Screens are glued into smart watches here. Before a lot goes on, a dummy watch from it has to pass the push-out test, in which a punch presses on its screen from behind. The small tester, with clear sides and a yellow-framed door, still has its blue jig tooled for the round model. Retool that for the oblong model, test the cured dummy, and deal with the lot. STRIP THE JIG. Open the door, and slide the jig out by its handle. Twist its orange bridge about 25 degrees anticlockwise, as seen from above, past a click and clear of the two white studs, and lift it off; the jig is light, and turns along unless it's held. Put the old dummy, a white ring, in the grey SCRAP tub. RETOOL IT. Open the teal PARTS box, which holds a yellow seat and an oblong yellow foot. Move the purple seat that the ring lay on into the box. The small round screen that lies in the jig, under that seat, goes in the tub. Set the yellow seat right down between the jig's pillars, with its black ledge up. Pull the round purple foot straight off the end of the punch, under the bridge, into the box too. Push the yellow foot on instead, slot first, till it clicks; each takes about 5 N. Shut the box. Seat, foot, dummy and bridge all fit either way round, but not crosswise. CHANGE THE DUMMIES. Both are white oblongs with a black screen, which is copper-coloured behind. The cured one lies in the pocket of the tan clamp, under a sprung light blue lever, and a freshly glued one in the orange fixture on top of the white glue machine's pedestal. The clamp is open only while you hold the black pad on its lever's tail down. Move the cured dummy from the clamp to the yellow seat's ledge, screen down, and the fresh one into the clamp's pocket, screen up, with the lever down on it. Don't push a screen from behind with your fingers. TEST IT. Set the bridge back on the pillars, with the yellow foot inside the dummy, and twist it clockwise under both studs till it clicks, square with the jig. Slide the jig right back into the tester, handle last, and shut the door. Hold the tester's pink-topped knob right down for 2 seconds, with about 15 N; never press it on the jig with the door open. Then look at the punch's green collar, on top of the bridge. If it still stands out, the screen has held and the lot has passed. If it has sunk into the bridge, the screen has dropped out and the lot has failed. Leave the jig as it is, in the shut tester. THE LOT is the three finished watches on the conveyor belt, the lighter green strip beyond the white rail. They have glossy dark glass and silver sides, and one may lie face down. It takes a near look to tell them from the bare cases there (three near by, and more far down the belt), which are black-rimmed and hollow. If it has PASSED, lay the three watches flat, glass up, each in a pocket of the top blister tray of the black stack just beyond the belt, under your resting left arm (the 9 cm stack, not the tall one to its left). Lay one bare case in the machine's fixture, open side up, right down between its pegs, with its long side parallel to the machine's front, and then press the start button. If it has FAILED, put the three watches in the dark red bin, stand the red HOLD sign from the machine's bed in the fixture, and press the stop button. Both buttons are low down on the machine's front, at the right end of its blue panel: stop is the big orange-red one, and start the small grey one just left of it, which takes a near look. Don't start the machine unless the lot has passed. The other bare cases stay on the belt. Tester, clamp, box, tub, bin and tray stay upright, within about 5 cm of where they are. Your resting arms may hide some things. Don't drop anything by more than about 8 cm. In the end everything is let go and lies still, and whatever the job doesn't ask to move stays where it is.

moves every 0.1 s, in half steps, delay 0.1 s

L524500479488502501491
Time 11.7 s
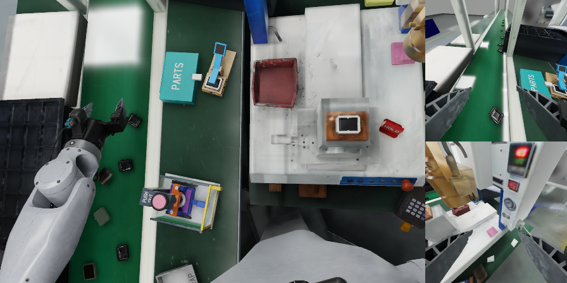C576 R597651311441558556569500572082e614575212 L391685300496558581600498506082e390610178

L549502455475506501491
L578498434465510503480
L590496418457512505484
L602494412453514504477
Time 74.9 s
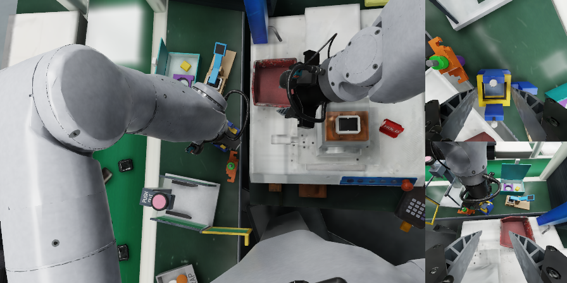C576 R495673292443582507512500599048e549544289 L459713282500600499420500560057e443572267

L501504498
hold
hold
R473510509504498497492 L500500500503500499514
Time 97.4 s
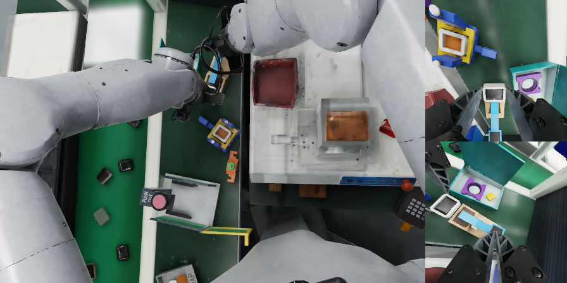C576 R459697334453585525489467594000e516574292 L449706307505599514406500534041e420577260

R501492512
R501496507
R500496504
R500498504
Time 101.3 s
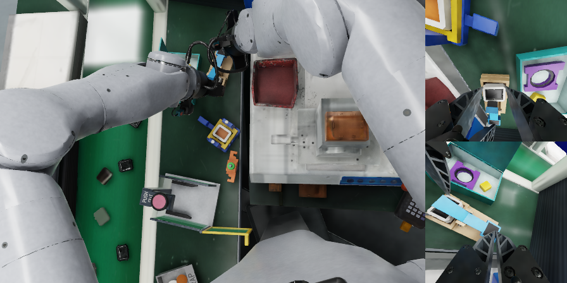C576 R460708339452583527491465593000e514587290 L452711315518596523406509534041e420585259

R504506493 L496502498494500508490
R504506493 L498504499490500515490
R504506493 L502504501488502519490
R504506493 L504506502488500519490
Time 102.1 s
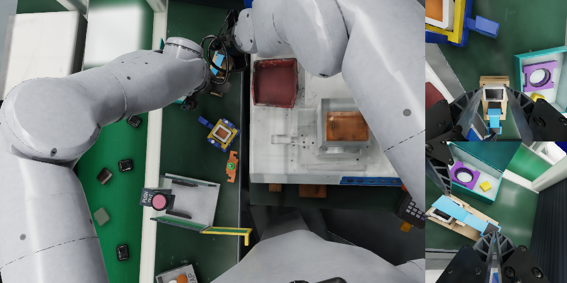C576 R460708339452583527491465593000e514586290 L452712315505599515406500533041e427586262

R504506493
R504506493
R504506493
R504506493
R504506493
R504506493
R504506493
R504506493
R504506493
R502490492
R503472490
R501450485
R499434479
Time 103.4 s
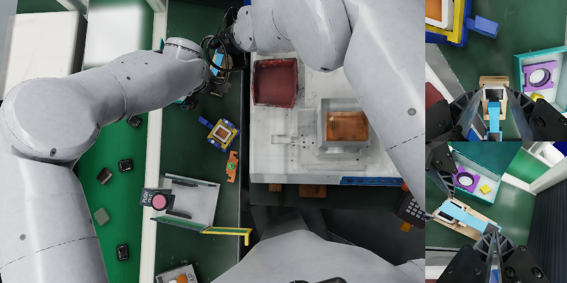C576 R459703338451583526491465593000e514581291 L452712315505599515406500533041e427586262

R530454441493506501514 L500500500500500500516
R560478407488512505511 L500500500500500500516
R567498379481514506518 L500478500500500500513
R559504373481514506512 L502456501
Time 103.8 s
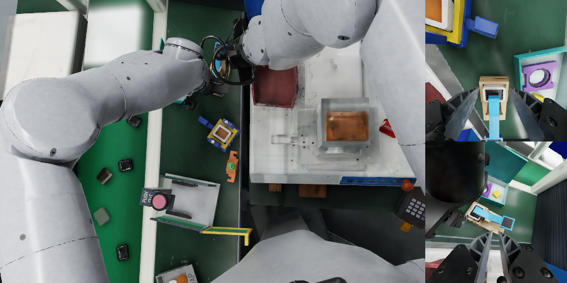C576 R468696320450584523498472596015e516568291 L452711315505599515406499533055e426584262

R541506364481514506518 L506432492488484501500
R531508357481514506513 L512420477478468504500
R513508354481512506513 L521426463464450504496
R503510352481512506507 L524440447452436503500
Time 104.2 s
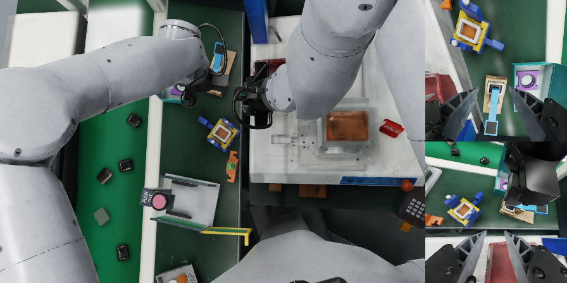C576 R474697293448583519509484598036e517568292 L453698307500600496400501509054e426577263

R483510351480512508500 L521444450451434496494
R472512350479512507500 L513444451451432491500
R469510375483510507500 L500444451453430486495
R469508397487508504500 L496442449454428479500
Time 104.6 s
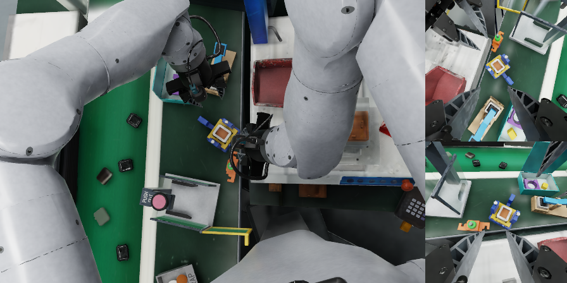C576 R469699266445582514519496598038e514574291 L457686294518591462409501459048e425575262

R481504444492504503500 L483444453460430473495
R494500477 L480446454464432469500
L475448452467432463500
L474448453471434459500
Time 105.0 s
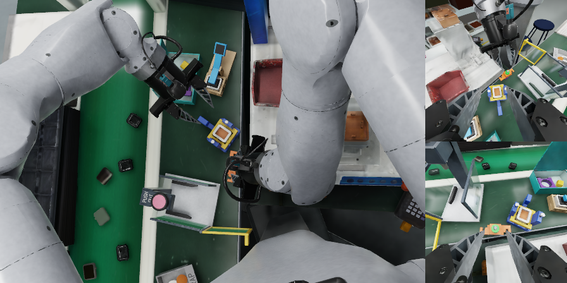C576 R467699259444582512521500598038e512579290 L455675285554573457436501423043e413576255

L469448455477434457500
L467448459482434455500e395520380
L462450461488434452500e404526365
L460450464494432450500
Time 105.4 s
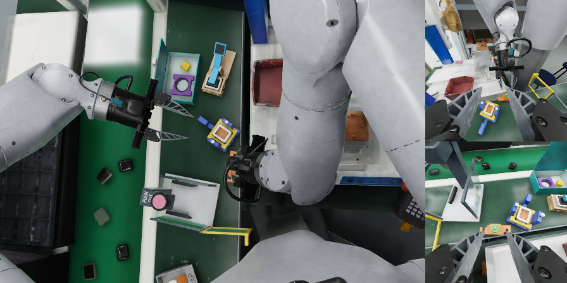C576 R467699259444582512521500598038e512579290 L449664277588544482480501402043e392578235

L454452466502434452500
L451454469505436453500
L455466473505446462500
L464474478506456470500e490528408
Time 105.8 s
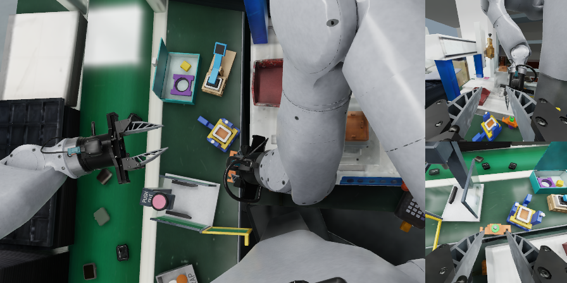C576 R467699259444582512521500598038e512579290 L439653270595507531531501405043e381583209

L481486488504478484500e496520445
L493496496500494496500
L499496506
hold
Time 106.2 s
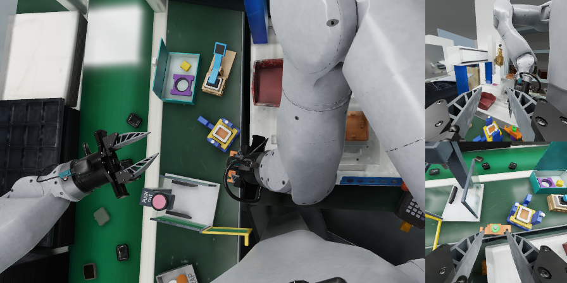C576 R467699259444582512521500598038e512579290 L437651268592500540540500408043e380586200

hold
hold
R493522501
R487542503
R487548500
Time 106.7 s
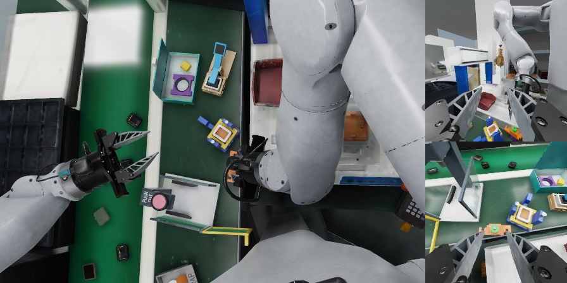C576 R466703260444582513521500598038e511582289 L437651269592500540540500408043e380586200

R487544500
R489528499
R494514499
R498506499501500498461e509506504
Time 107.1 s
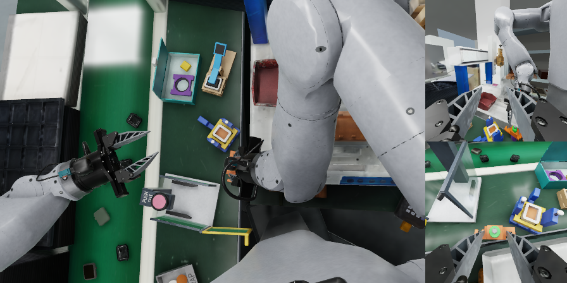C576 R464709260444582512521500598038e511588289 L437651269592500540540500408043e380586200

R500502500501500498461e509504504
R497498501500500500473
R497500501500500500473
R497500501499500502473
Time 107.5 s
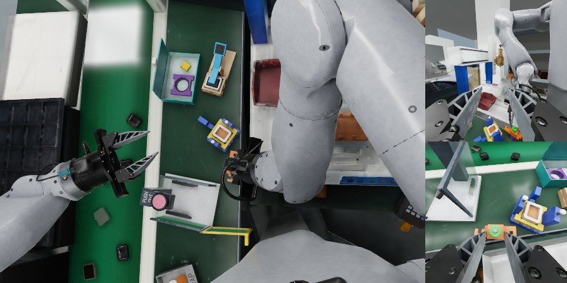C576 R464710260445582513521499598028e512588289 L437651269592500540540500408043e380586200

hold
hold
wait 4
R500478500
R500456500
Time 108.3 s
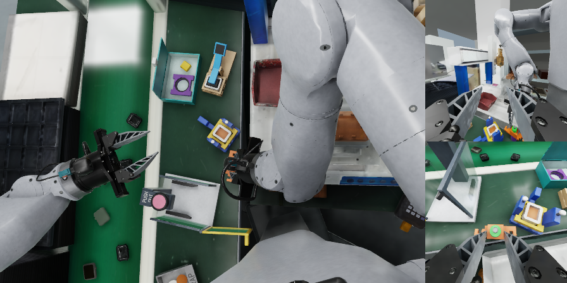C576 R464709260444582512521500598028e513587290 L437651269592500540540500408043e380586200

R505420507478514518490
R513394513458526535490
R523388534447536543490
R525388535441540546490
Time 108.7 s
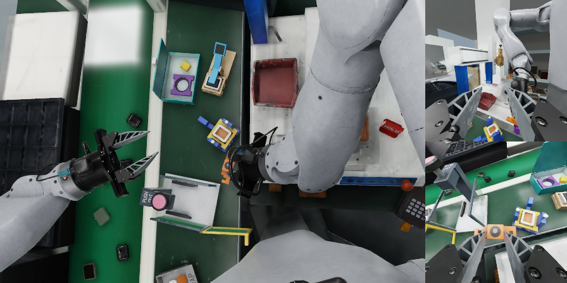C576 R465689259428570498529532590028e532579295 L437651269592500540540500408043e380586200

R528390547440544548490
R525390548439544550490
R512398560440544548490
R502404564437542549490
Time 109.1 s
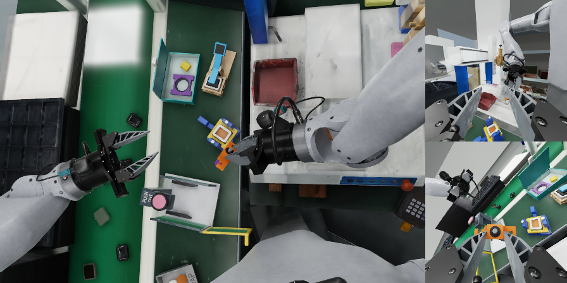C576 R469666267408538496530578555028e564581294 L437651269592500540540500408043e380586200

R464426563439542550490
R436448557440542548490
R431460521448530541490
R441468497459522533490
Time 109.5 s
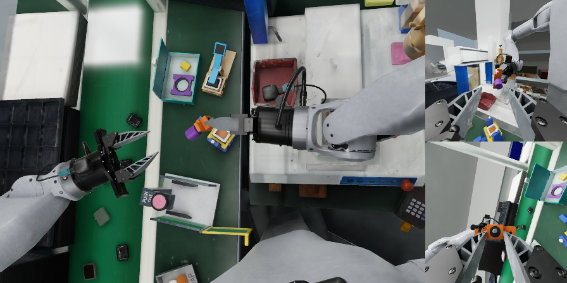C576 R458652279401506515508599511028e575593289 L437651269592500540540500408043e380586200

R467482490478510518490
R489496490493502505490
hold
hold
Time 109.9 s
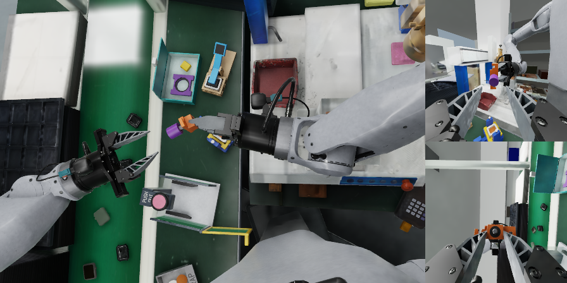C576 R454650277402500519500600500028e572601288 L437651269592500540540500408043e380586200

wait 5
L522500509
L544498520498498499500
L553496520
L548496515
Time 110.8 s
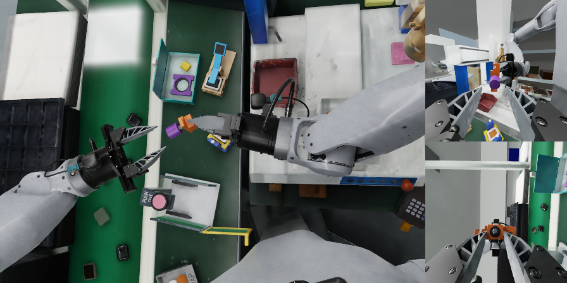C576 R454650277402500519500600500028e572601288 L443651272591500541541500409043e381586201

L531498509e502516496
L517498502e502518487
L502498501501500498460
L501500498501500498460
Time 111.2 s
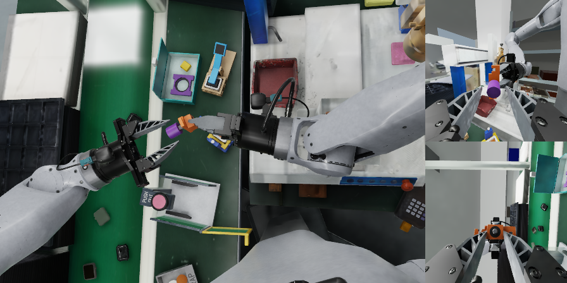C576 R454650277402500519500600500028e572601288 L447651274592500540540499408028e381588202

L500500500500500500473
L501500498500500500478
L501500498500500500478
L501500498500500500478
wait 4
L495500497
L489500495
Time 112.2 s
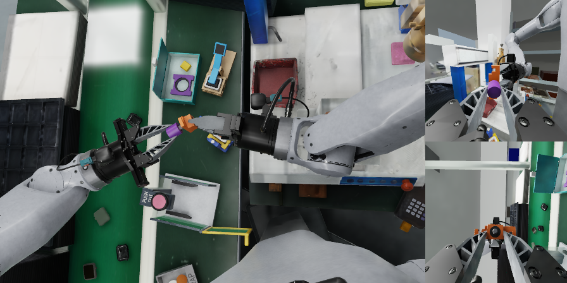C576 R454650277402500519500600500028e572601288 L447651274591500541541499409023e381588202

L479500492
L473502491
L457494496498502517490
L444482505497506532490e496472446
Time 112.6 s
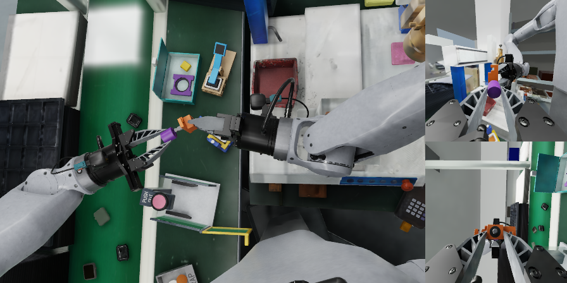C576 R454650277402500519500600500028e572601288 L442652271592505538538499408023e381586199

L449470548498510553490e496466462
L462470584495514569490
L479488613498518571490
L493520626498518571490
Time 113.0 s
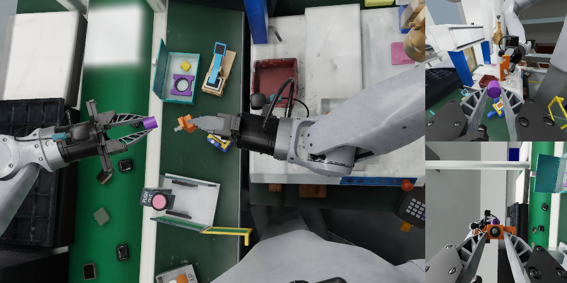C576 R454650277402500519500600500028e572601288 L434651281586543529528507404023e380581198

L502556617495518567490
L506572608496520565490
L504594591493518564490
L504602582493518564490
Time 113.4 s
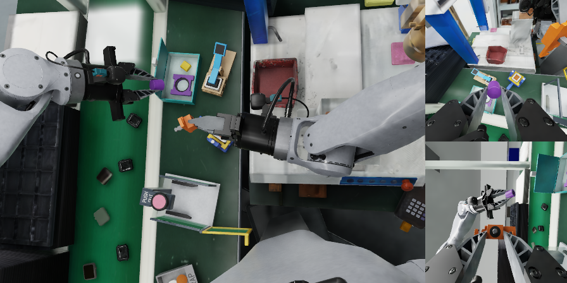C576 R454650277402500519500600500028e572601288 L432667305551584515508513401023e388577227

L499616564492518565490
L500620554490518564490
L496626534489518566490
L493628523491518567490
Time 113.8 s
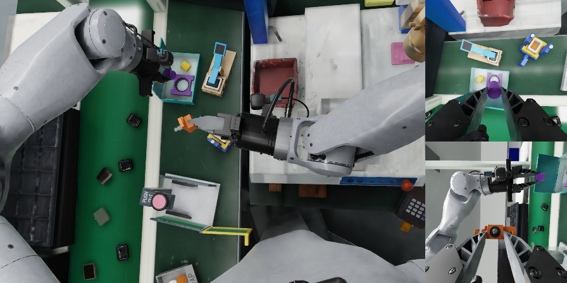C576 R454650277402500519500600500028e572601288 L430688316512599506493507401023e404581249

L499612511493514546490
L505592503496508525490e586568530
L497566501499502511490
L502548501
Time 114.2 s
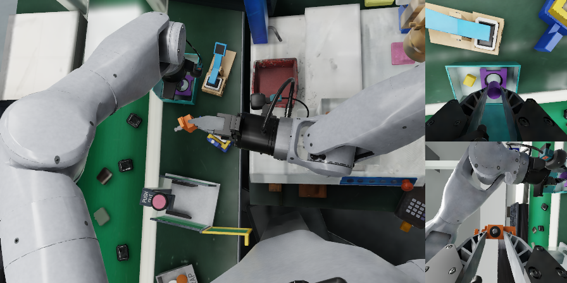C576 R454650277402500519500600500028e572601288 L429711317483598502483499401023e424594260

L501524503
L504508502
L502500505
L502500505
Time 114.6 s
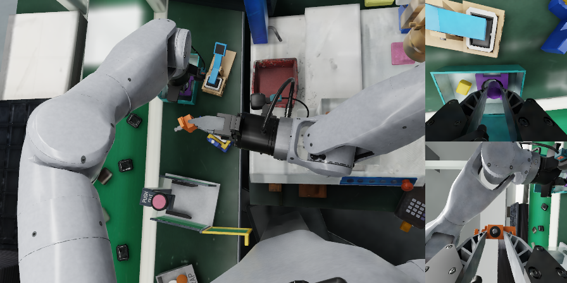C576 R454650277402500519500600500028e572601288 L428714317483598502484499401023e427598260

L503500504
L504498502
hold
hold
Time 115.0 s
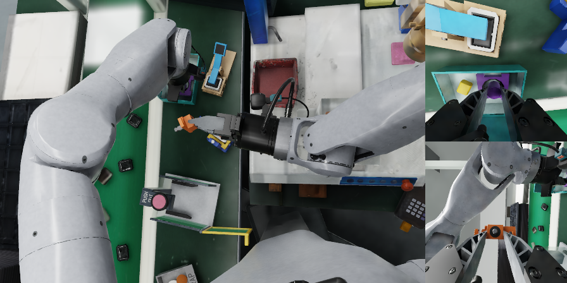C576 R454650277402500519500600500028e572601288 L429714318483598503484500401023e427598260

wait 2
L500500500500500500514
L502500501500500500508
L501476503500500500505
L501452503500502500500
L510458534509538518500
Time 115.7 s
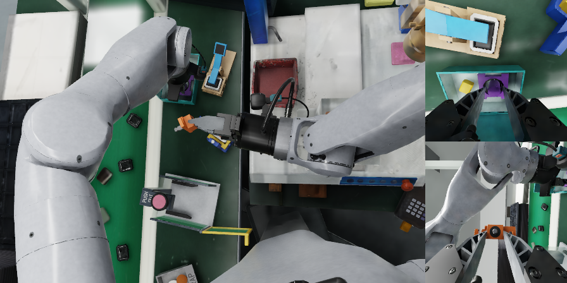C576 R454650277402500519500600500028e572601288 L429709318483598503483500401031e428596261

L519476561516574535500
L537492552511574532500
L524494541509558527500
L509496522506530514500
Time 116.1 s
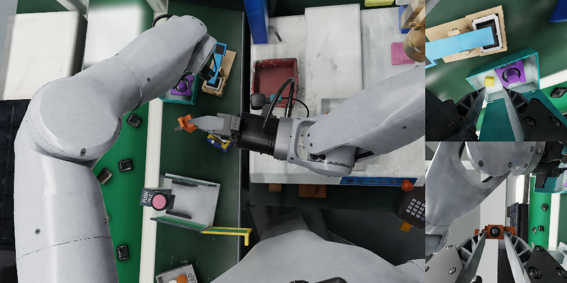C576 R454650277402500519500600500028e572601288 L433706330468591525439501421031e432591263

L504500502501508503500
hold
hold
hold
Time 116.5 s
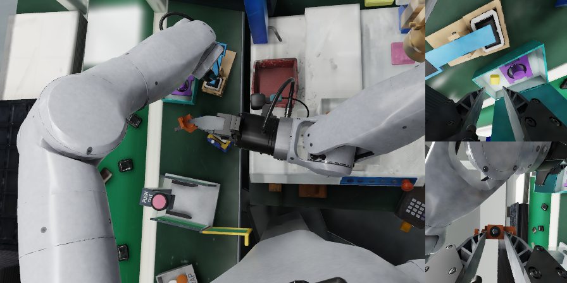C576 R454650277402500519500600500028e572601288 L434706330468591527436500423031e435592264

L494522504
L489544508
L492550507
L496546504
L496528503
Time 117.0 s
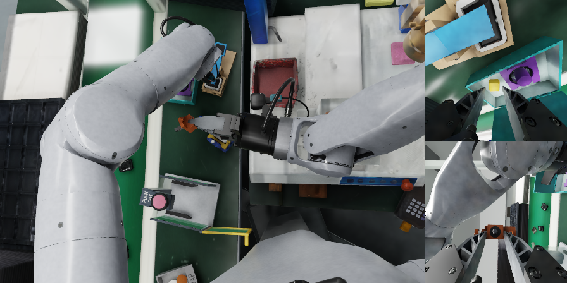C576 R454650277402500519500600500028e572601288 L432713332468591527436500423031e437598263

L500514500
L501504503499500502470
L502502501499500502470
L502502501500500500480
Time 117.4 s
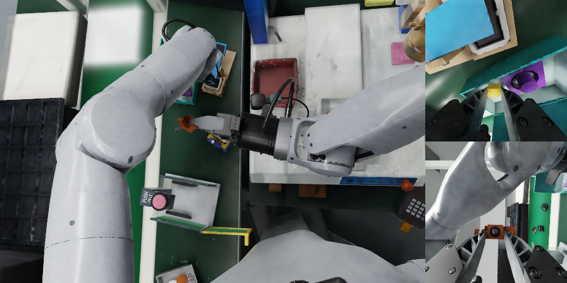C576 R454650277402500519500600500028e572601288 L431716332467591527437500423021e439602262

L502502501500500500480
L503500499500500500480
hold
hold
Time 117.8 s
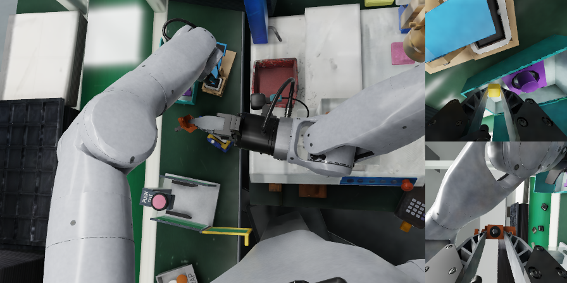C576 R454650277402500519500600500028e572601288 L432716332467591527437500423021e439602262

hold
hold
L500480500
L500458500
L496416494500504500490
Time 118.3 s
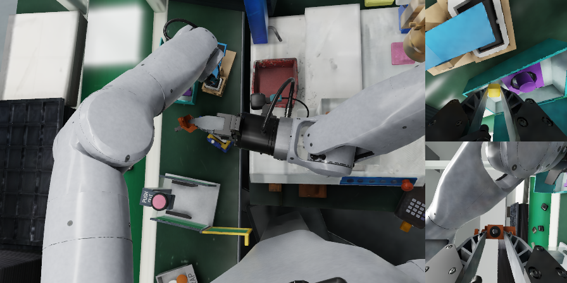C576 R454650277402500519500600500028e572601288 L432714331467591526436499423021e437598262

L498388481500508500490
L498372468503516499490
L501368458503522499490
L502370447500530500490
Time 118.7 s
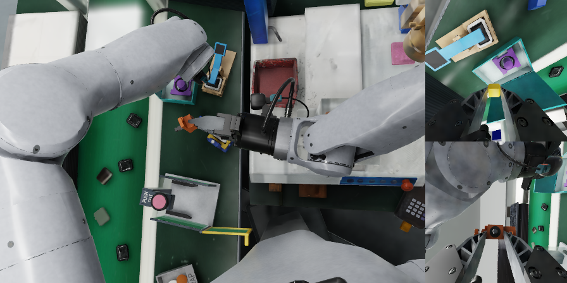C576 R454650277402500519500600500028e572601288 L433689324471591530428499431021e426572261

L504372444502536501490
L501376436500544500490e467360432
L503378432500550500490e473364415
L500378428502558501490
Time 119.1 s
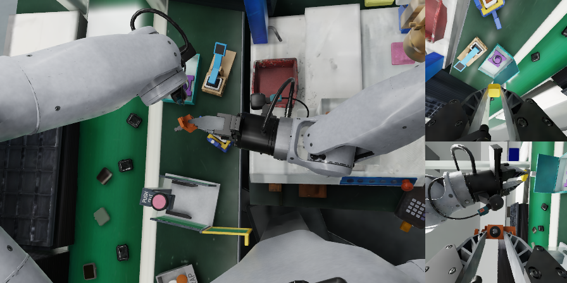C576 R454650277402500519500600500028e572601288 L435668313480591537411499454021e418548251

L503382423503564499490
L502390416503570499490
L505396409503578499490
L504420403503582499490
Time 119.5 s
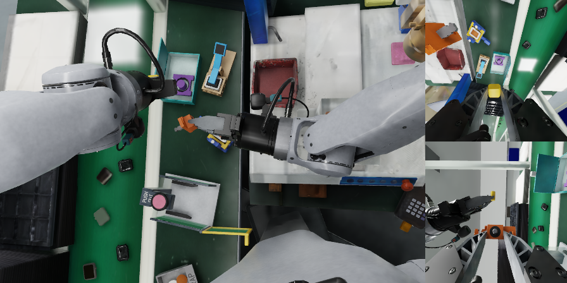C576 R454650277402500519500600500028e572601288 L437643293506591541401500514021e410527223

L505442402503584499490e476478360
L506492411501584498490e478500419
L502530425501584498490
L509562446497578496490
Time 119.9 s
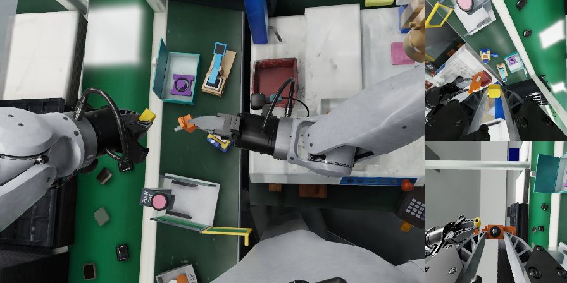C576 R454650277402500519500600500028e572601288 L439639276528591532426499568021e405523205

L509576473498572499490
L517550493498542499490
L521518506498510499490e509504540
L515500510e513496520
